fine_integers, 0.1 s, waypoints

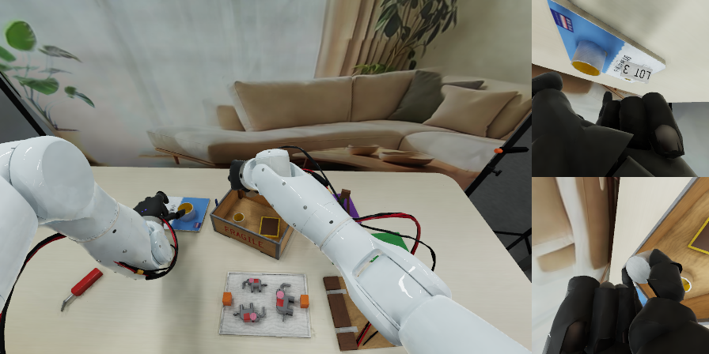R 627 41 150, 31 -27 -91, -66 -76 0, 42, tips -12 -124 198, -12 -178 194, -20 -127 109, -5 -129 101, 11 -125 93. L 561 301 86, 62 -41 -67, 54 84 -1, 64, tips -44 95 193, -40 170 192, -33 122 110, -15 126 104, -3 128 97. Camera 82 -11 704, 72 1 -70, 0 -100 -1
62728,4056,14976,27535,-10280,5816,4218,-1185,-12411,19758,-1151,-17784,19429,-1966,-12703,10945,-490,-12924,10128,1100,-12454,9255,56103,30076,8591,6450,22278,-3059,6411,-4359,9474,19326,-3971,17006,19219,-3341,12208,10984,-1477,12593,10444,-288,12823,9722

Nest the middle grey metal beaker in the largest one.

61389,3610,15454,28586,-11248,4721,2637,-1194,-12423,19756,-1187,-17829,19447,-1973,-12706,10940,-497,-12928,10121,1094,-12457,9248,55222,28169,10001,6554,22267,-2996,6704,-4276,9540,19331,-3910,16945,19199,-3349,12212,10977,-1477,12593,10443,-288,12823,9721
